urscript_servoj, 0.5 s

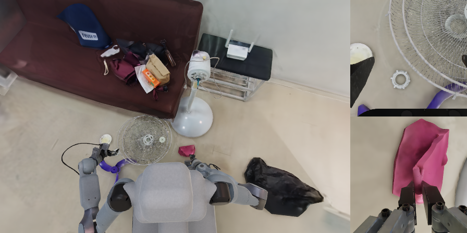R joints -80 42 -22 108 -44 -34 -17, 224 -151 70, 47 19 -86, 85 15 50, 10. L joints 105 -54 -66 -106 -11 34 49, 301 454 230, 53 -22 -82, -37 -93 1, 101. Camera 72 -32 1556, 33 0 -95, -4 -100 -1
servoj([-1.3915, 0.7373, -0.3905, 1.8867, -0.7716, -0.5921, -0.2924]) # right
rq_move(230) # right
servoj([1.8405, -0.9383, -1.1472, -1.8447, -0.1845, 0.5923, 0.8495]) # left
rq_move(0) # left

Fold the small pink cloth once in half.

servoj([-1.4632, 0.7792, -0.3136, 1.8519, -0.8300, -0.5416, -0.3005]) # right
rq_move(243) # right
